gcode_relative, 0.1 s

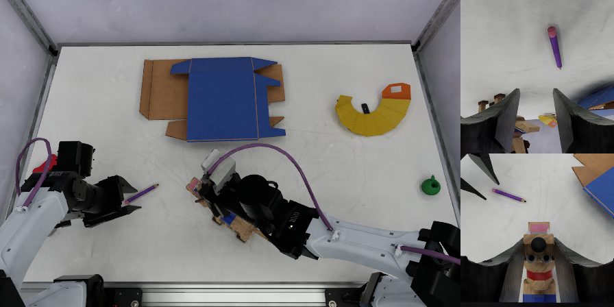R 234 62 144, 55 77 -32, 81 -59 0, 32. L 227 242 65, 16 -21 -96, 95 28 10, 40. Camera -25 -3 869, 42 1 -91, 0 -100 -1

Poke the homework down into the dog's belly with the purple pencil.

T1 G91 G1 X0.0 Y0.0 Z0.0 A0.0 B0.0 C0.0 S25.7
T2 G91 G1 X0.1 Y2.6 Z-1.4 A-0.6 B-0.3 C1.4 S40.0
